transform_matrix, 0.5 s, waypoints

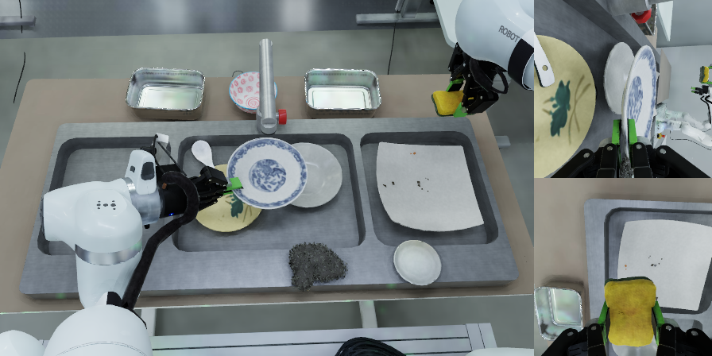R 504 -392 230, -2 0 -100, -100 -8 2, 44. L 392 44 118, 36 -84 -41, 15 -38 91, 7. Camera -4 4 878, 48 -3 -88, -4 -100 2
right matrix: 0.079 -0.997 -0.017 0.504 -0.997 -0.079 -0.002 -0.392 0.000 0.017 -1.000 0.230; gripper: 0.044
left matrix: 0.923 0.146 0.357 0.392 0.385 -0.383 -0.840 0.044 0.014 0.912 -0.410 0.118; gripper: 0.007

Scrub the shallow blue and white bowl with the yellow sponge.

right matrix: 0.081 -0.997 -0.018 0.515 -0.997 -0.081 -0.004 -0.406 0.003 0.018 -1.000 0.233; gripper: 0.005
left matrix: 0.923 0.148 0.354 0.391 0.383 -0.390 -0.837 0.044 0.014 0.909 -0.416 0.116; gripper: 0.000
